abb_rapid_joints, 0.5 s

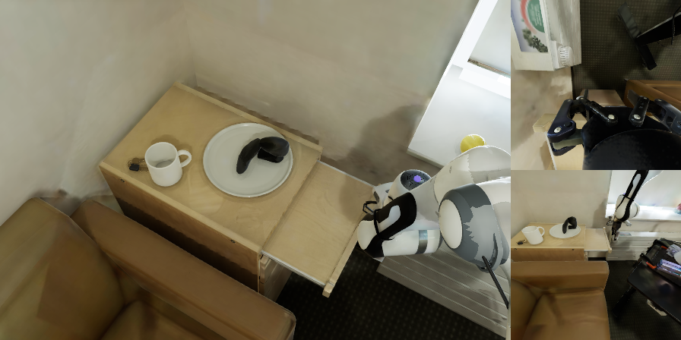R joints -2 43 -1 -126 2 170 -59, 511 -31 -56, -1 0 -100, -79 61 0, 89. Camera 41 392 1163, 53 -7 -84, -16 -99 -1
MoveAbsJ [-2.1,43.2,-0.9,-126.4,2.0,170.0,-58.8], vmax, fine, tool0;
g_MoveTo 88.8;

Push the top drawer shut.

MoveAbsJ [4.6,47.8,-0.4,-116.8,3.3,166.1,-51.1], vmax, fine, tool0;
g_MoveTo 89.0;
